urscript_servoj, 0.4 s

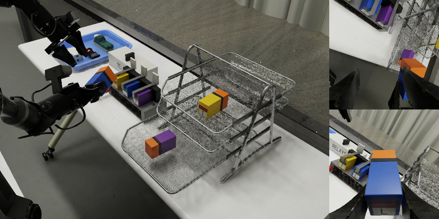R joints 52 81 -29 40 -50 -53, 319 -78 207, 93 34 -12, 36 -80 47, 36. L joints -27 89 -75 -25 47 -48, 332 50 239, 38 -51 -77, 39 -66 64, 59. Camera 4 -789 704, 49 63 -61, 79 -61 1
servoj([0.8995, 1.4189, -0.5007, 0.6977, -0.8807, -0.9318]) # right
rq_move(163) # right
servoj([-0.4632, 1.5552, -1.3031, -0.4354, 0.8163, -0.8415]) # left
rq_move(104) # left

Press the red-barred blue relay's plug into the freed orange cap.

servoj([0.6453, 1.3550, -0.4178, 0.4850, -0.8455, -0.5931]) # right
rq_move(205) # right
servoj([-0.4618, 1.5259, -1.2051, -0.4583, 0.7010, -0.7784]) # left
rq_move(102) # left
